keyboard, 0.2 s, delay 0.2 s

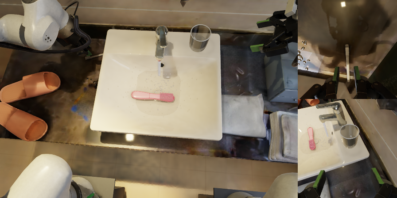R 313 633 439, -72 64 27, 35 0 93, 91. L -303 850 542, 19 98 6, -27 0 96, 34. Camera 918, -4 94 34, 100 4 0

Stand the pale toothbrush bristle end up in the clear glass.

R> x1 L> f9 w1
